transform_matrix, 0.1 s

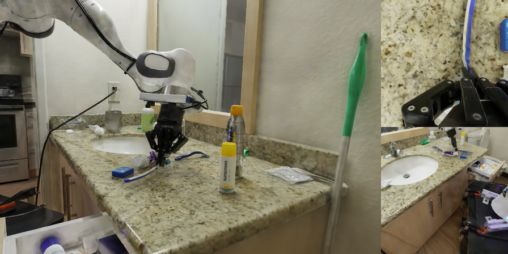R 320 -501 29, -42 0 -91, -3 100 1, 7. Camera -278 -844 235, 91 39 -15, 40 -92 3
matrix: -0.907 -0.032 -0.420 0.320 -0.035 0.999 -0.002 -0.501 0.420 0.013 -0.908 0.029; gripper: 0.007

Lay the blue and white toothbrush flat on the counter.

matrix: -0.905 -0.005 -0.426 0.315 -0.004 1.000 -0.003 -0.504 0.426 -0.001 -0.905 0.025; gripper: 0.000
